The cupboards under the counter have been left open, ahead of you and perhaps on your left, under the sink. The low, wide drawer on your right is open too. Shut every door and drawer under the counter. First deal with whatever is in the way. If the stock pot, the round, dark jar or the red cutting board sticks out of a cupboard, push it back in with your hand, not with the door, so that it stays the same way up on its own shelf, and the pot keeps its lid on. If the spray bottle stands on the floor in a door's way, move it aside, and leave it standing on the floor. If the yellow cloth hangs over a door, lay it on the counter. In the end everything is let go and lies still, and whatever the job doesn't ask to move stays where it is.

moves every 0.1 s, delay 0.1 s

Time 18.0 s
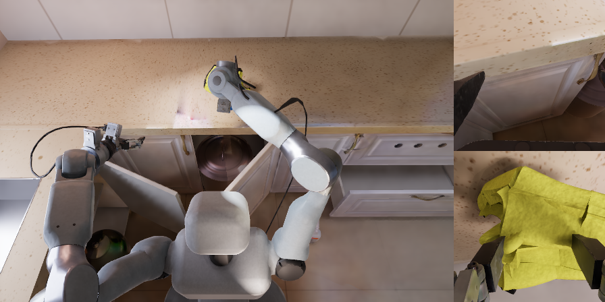C556 R497687453502573568401491513059e558650337 L407703408522555580596500473102e413652259

R484526500495498501490e501512521
R488525500495499501490
R491522499496499500490
R493513499
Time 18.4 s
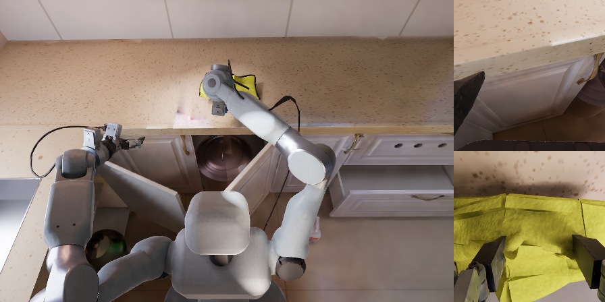C556 R491695453500576565401491511058e557652343 L407703408522555580596500473102e413652259

R496508499
R497505499499500501539
R498505499499500501539
R498504499499499500533
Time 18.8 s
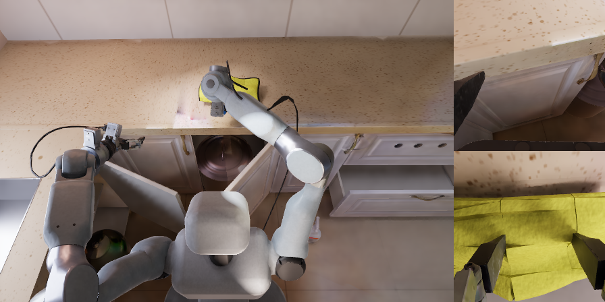C556 R490697453500577564401491511071e556653344 L407703408522555580596500473102e413652259

R500502499499500500514
R500502499
R500502500
R500502500
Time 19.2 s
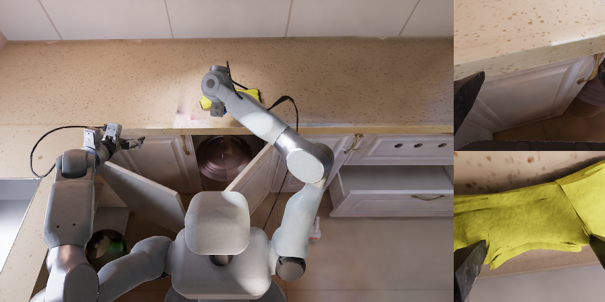C556 R490697453499577563401490511091e556653344 L407703408522555580596500473102e413652259

R500502500
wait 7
R500501500500500500484
R500501500500500500484
R500501500500500500489
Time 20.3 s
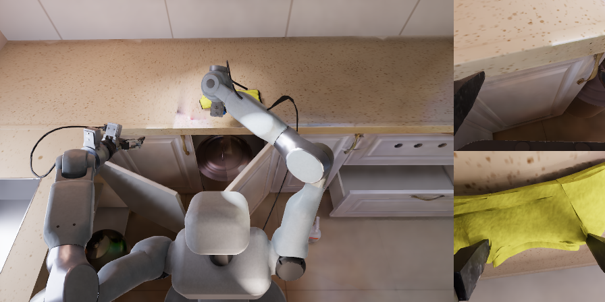C556 R490698453499578563401490511083e556653344 L407703408522555580596500473102e413652259

R501497500
R501496501
R501497501
R500497500
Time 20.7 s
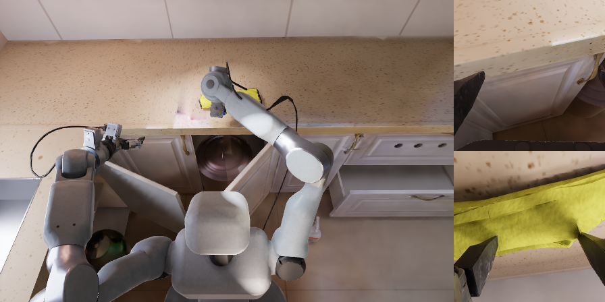C556 R490699453500578562401491511076e556653344 L407703408522555580596500473102e413652259

R500494498
R500492497501500500500
R500483491503500500500
R500475486504500500500
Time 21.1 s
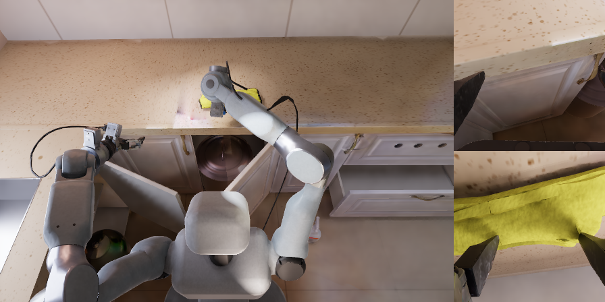C556 R490696452500577564401491511076e556652343 L407703408522555580596500473102e413652259

R498470483505500499500e505494487
R498470483505500499500e504494487
R497483489
R499494496
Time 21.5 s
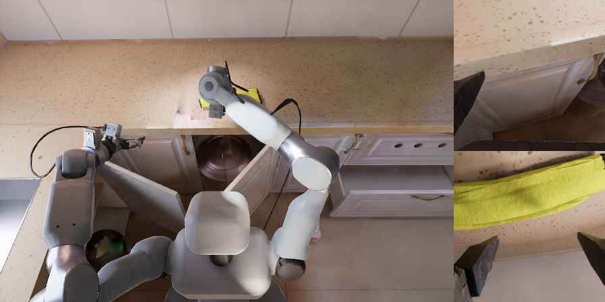C556 R490686446500573568401491511076e558650338 L407703408522555580596500473102e413652259

hold
hold
hold
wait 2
L496502495499501501478
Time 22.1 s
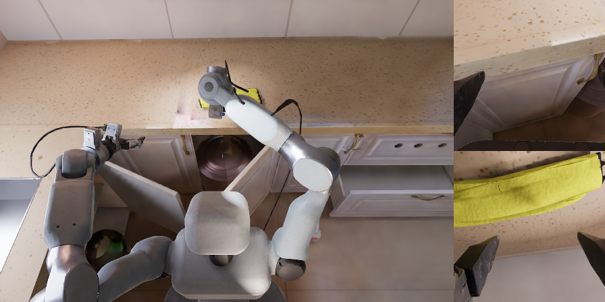C556 R490685446500573569401491510076e558650337 L407703408522555580596500473102e413652259

L492504489498502502478
L482509476497503502469
L475514466495505503481
L470517458493505504489
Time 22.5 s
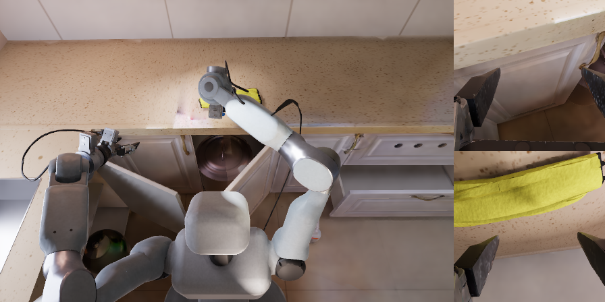C556 R490685446500573569401490510076e558650337 L403707400524560576595502468072e412654256

L468519454492505505500e506508484
L469525453491505506500e510504488
L470531454490504507500
L478541461488503507500
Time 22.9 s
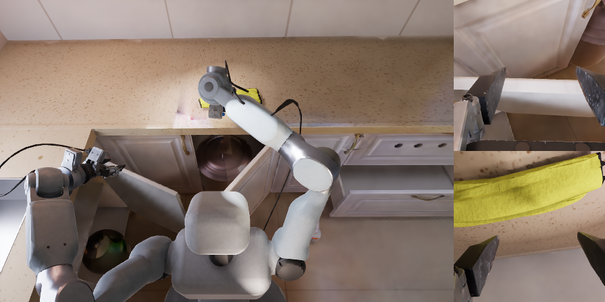C556 R490685446500573569401490510076e558650337 L391717380524572565591506459066e413657250

L484549467487503507500
L491557474486504507500
L494560478485504508500
L496563480485505509500
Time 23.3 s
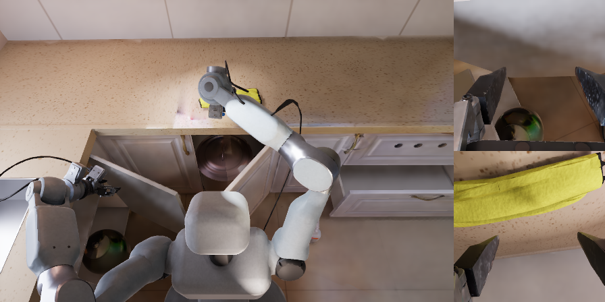C556 R490685446500573569401490510076e558650337 L384737367518585549588508454066e413656252

L497564480485505510500e490491523
L499564479485505510500
L501563478485506510500
L501562475485507511500
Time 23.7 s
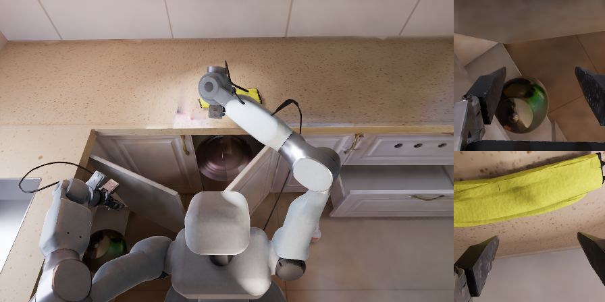C556 R490685446500573569401490510076e558650337 L381763359506596529583511446066e409652262

L502561473485508512500
L502560471485510512500e493487552
L502560469486512511500e492489561
L501561469485514510500
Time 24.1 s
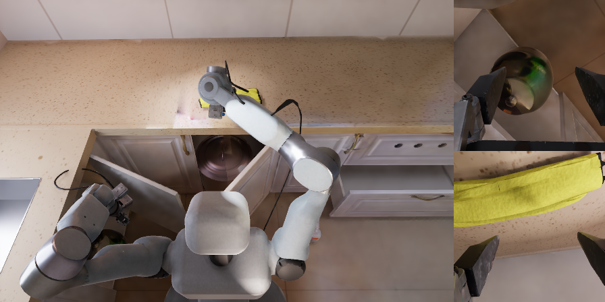C556 R490685446500573569401490510076e558650337 L380784350493599512576513436066e405648276

L503562471484516509500
L502563478485518507500
L502564482486520505500e477531597
L498564485488521503500e486539597
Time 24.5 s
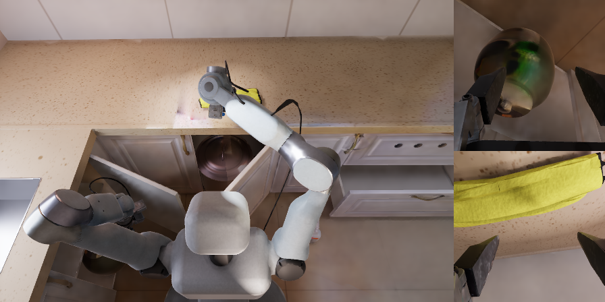C556 R490685446500573568401490510076e558650337 L379812340478597494554507416066e391655309

L495563483488521503500
L493563484489520501500
L493563487489521499500e494563568
L490554490491518499500e506555559
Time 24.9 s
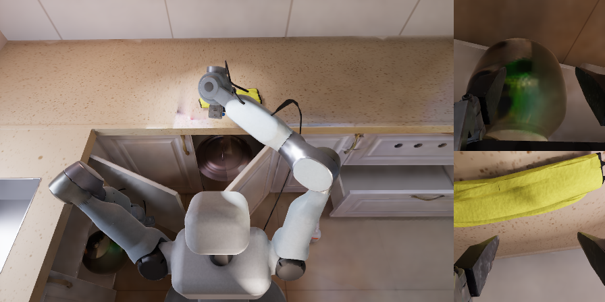C556 R490685446500573568401490510076e558650337 L376837335473595487526495403066e383674340

L490546490493516499500
L492531493495510499500
L496519495497505499500
L498509499499503500500e508509512
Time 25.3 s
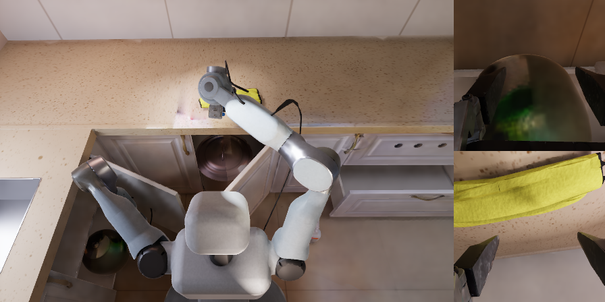C556 R490685446500573568401490510076e558650337 L373852331472595484507486401066e383691356

L500503499e508504509
hold
hold
hold
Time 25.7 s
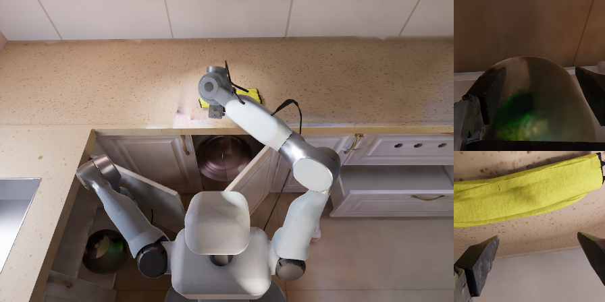C556 R490685446500573568401490510076e558650337 L373854331472595484505485401066e385693359

L493501501
L487501502501500500500
L478500502
L475499502501500501500
L472499502500501503500e503500503
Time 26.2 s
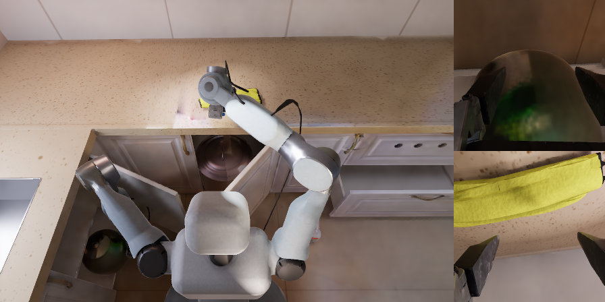C556 R490685446500573568401490510076e558650337 L369855331472595485504486401066e385693358

L472499501499501503500e504502504
L473500501498501503500
L472499500498501504500
L469498500498501505500
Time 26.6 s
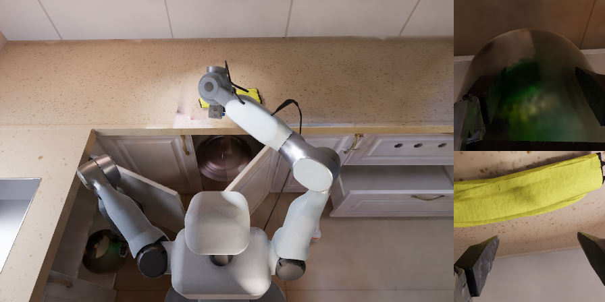C556 R490685446500573568401490510076e558650337 L360855332470594485504485401066e385694359

L467498499498501505500
L468499500498501505500
L468498499498501505500
L468498500498502505500
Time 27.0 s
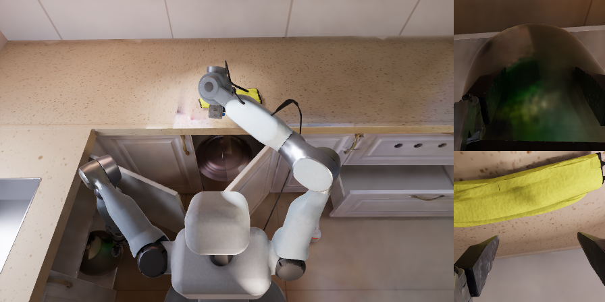C556 R490685446500573568401490510076e558650337 L348855332465592483503482402066e386696360

L468498501498501505500
L472498501498501504500
L475498501499501504500
L484499500
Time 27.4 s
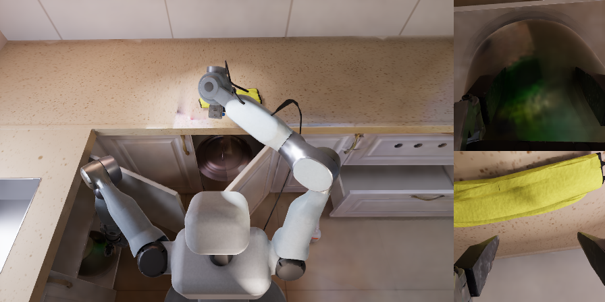C556 R490685446500573568401490510076e558650337 L339854332460590481502480402066e386698361

L491499500
L495499500
L496499500
L496499500
L496499500
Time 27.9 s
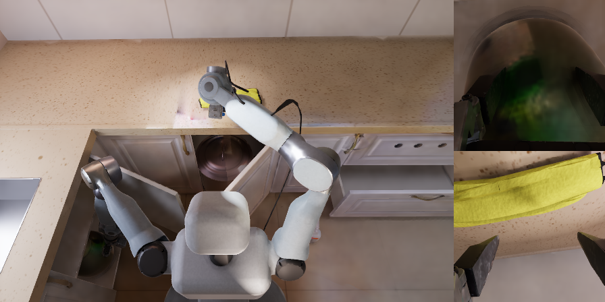C556 R490685446500573568401490510076e558650337 L336854332459589481502480402066e385698361

L497499500
hold
hold
hold
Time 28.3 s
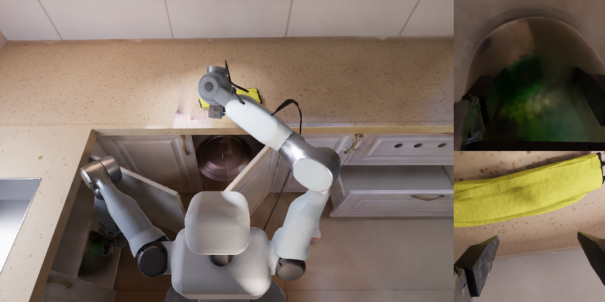C556 R490685446500573568401490510076e558650337 L336854332458589481502480402066e385698361

L507500499501499499500
L515500499
L529499498503497498478
L540499501505496496478
L538482506504495496462
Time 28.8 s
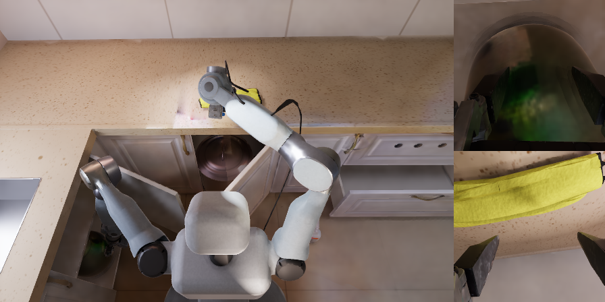C556 R490685446500573568401490510076e558650337 L341853332459589482505483402054e386695360

L532465511504495497473
L526450517505495498463
L526443515505495498475
L522439515506496499488
